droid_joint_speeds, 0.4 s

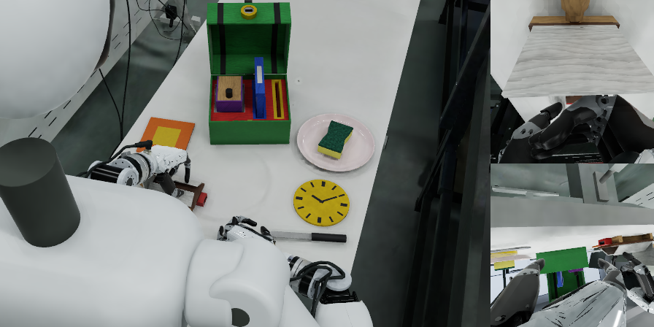R joints 17 -35 9 -111 143 -4 -51, 297 -140 41, 86 31 -42, -27 95 14, 76, tips 10 84 190, 10 183 201, -6 116 148, -24 121 145, -43 126 152. L joints -18 5 -42 -119 -91 39 -69, 376 4 45, 0 -49 -87, 100 -8 4, 23, tips 37 106 188, 39 161 196, 43 120 148, 60 122 142, 74 130 132. Camera -249 -266 938, 62 13 -77, 21 -98 0

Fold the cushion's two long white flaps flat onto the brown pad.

[0.00, 0.00, 0.00, 0.00, 0.00, 0.00, 0.00, 0.15, 0.000, 0.000, 0.000, 0.000, 0.000, 0.000, 0.000, 0.000, 0.000, 0.000, 0.000, 0.000, 0.000, 0.000, 0.000, -0.02, 0.02, 0.04, 0.13, 0.19, -0.07, 0.06, 0.77, 0.000, 0.000, 0.000, 0.000, 0.000, 0.000, 0.000, 0.000, 0.000, 0.000, 0.000, 0.000, 0.000, 0.000, 0.000]
